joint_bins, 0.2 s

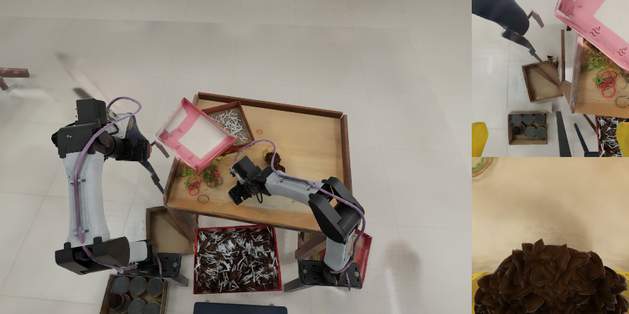R joints 48 110 69 -28 3 7, 288 -7 21, 27 23 -93, 65 -76 0, 88. L joints 13 78 98 -84 6 12, 276 358 296, 45 -1 -89, -1 -100 1, 94. Camera -121 27 957, 51 1 -86, 5 -100 2

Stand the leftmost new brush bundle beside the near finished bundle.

128 128 128 128 128 128 214 128 128 128 128 128 128 255
